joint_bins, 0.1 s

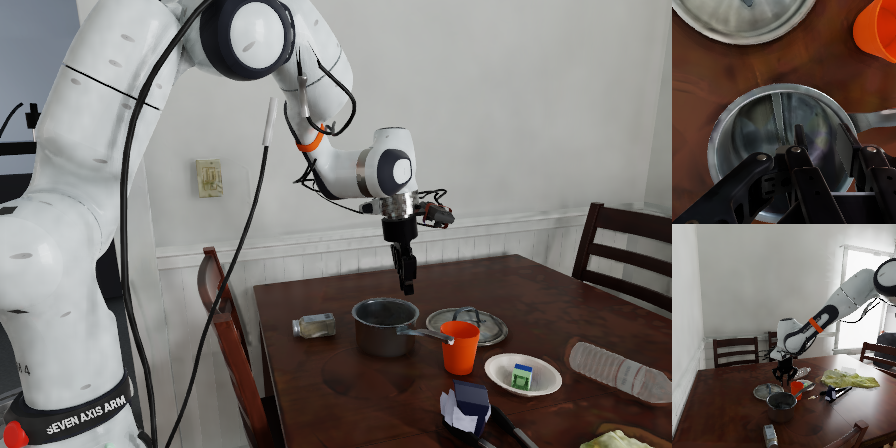R joints -32 28 29 -110 -24 138 -127, 635 -78 151, 6 -10 -99, -67 -74 4, 29. Camera -125 -592 527, 70 67 -24, 69 -73 -3

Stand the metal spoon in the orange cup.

130 131 126 128 127 130 126 82
